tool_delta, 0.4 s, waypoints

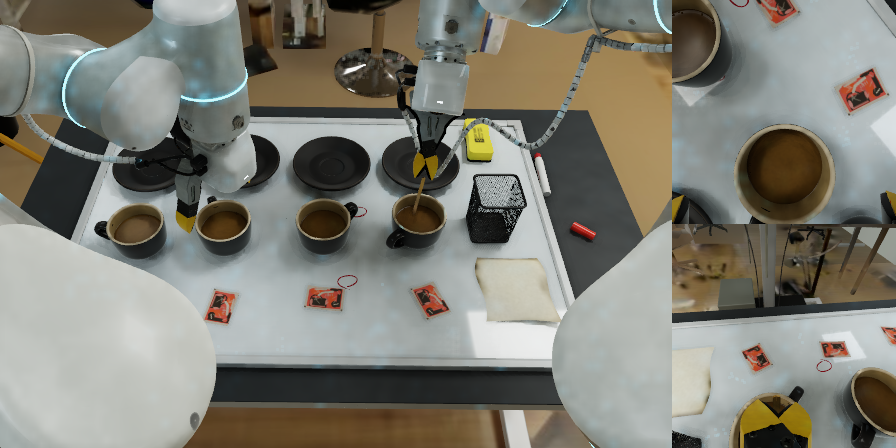R 150 670 652, -12 75 -65, -99 -3 15, 4. L -195 731 646, 0 100 0, -65 0 -76, 120. Camera 831, 1 77 64, 100 -1 0

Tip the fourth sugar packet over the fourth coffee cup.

R519501514499516499496 L500500500500500500501
